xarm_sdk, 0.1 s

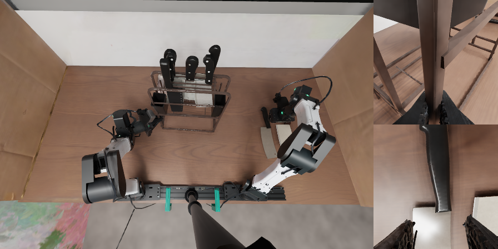R 358 -427 89, 18 1 -98, 1 -100 -1, 41. L 334 157 141, 52 -81 -26, -84 -54 0, 11. Camera -8 39 895, 38 -1 -93, 0 -100 1
right.set_servo_cartesian([357.8, -426.7, 89.5, -179.7, -10.3, 0.7])
right.set_gripper_position(377)
left.set_servo_cartesian([333.7, 156.7, 140.5, -179.5, -74.8, -57.8])
left.set_gripper_position(101)

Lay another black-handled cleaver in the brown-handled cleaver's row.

right.set_servo_cartesian([352.9, -390.9, 155.5, -179.3, -23.8, 0.8])
right.set_gripper_position(382)
left.set_servo_cartesian([332.8, 155.7, 136.8, -182.8, -74.7, -54.8])
left.set_gripper_position(0)
